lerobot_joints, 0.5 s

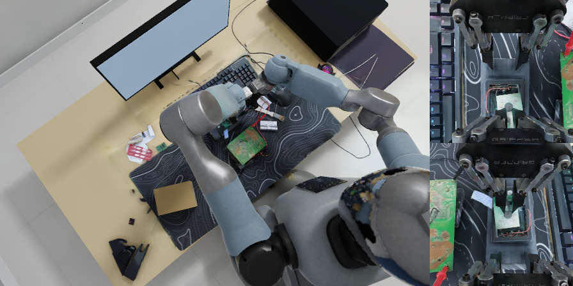R joints -11 68 -34 67 -2 -13 -67, 466 41 51, -15 52 -84, 96 28 1, 30. L joints 133 82 -57 -88 -98 32 10, 443 98 68, -1 1 -100, -96 -28 0, 9. Camera 165 255 1277, 17 -6 -98, -34 -94 0
{"right_j1.pos": -11.0, "right_j2.pos": 68.3, "right_j3.pos": -34.0, "right_j4.pos": 67.0, "right_j5.pos": -2.2, "right_j6.pos": -12.7, "right_j7.pos": -67.1, "right_grip.pos": 29, "left_j1.pos": 133.1, "left_j2.pos": 82.0, "left_j3.pos": -57.5, "left_j4.pos": -88.0, "left_j5.pos": -98.4, "left_j6.pos": 31.8, "left_j7.pos": 10.1, "left_grip.pos": 9}

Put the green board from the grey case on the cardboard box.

{"right_j1.pos": -11.2, "right_j2.pos": 68.2, "right_j3.pos": -34.3, "right_j4.pos": 66.9, "right_j5.pos": -2.5, "right_j6.pos": -13.0, "right_j7.pos": -67.0, "right_grip.pos": 29, "left_j1.pos": 117.2, "left_j2.pos": 71.6, "left_j3.pos": -56.2, "left_j4.pos": -105.0, "left_j5.pos": -96.6, "left_j6.pos": 30.3, "left_j7.pos": 10.7, "left_grip.pos": 0}
